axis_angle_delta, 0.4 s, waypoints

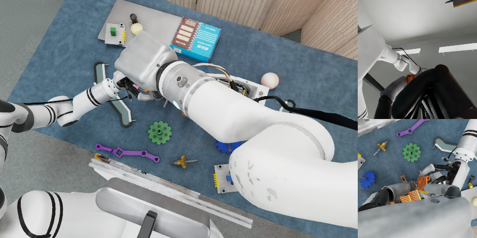R 279 114 350, -5 3 -100, 36 93 1, 22, tips 3 99 121, -8 121 145, -14 81 85, -30 80 74, -46 82 66. L 318 118 244, -39 -85 35, 90 -27 34, 36, tips 9 93 126, 27 125 146, 22 86 74, 40 82 70, 57 84 62. Camera 138 -5 751, 24 8 -97, 33 -94 1

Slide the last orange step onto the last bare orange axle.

right position: 0.0 0.0 0.0; rotation: -0.14 0.86 -0.49 0.1; gripper: 2.0; thumb: 0.0 0.0 0.0; index: 0.0 0.0 0.0; little: 0.0 0.0 0.0
left position: 0.8 -1.6 1.6; rotation: 0.53 -0.82 0.21 17.3; gripper: 0.0; thumb: 0.0 0.0 0.0; index: 0.0 0.0 0.0
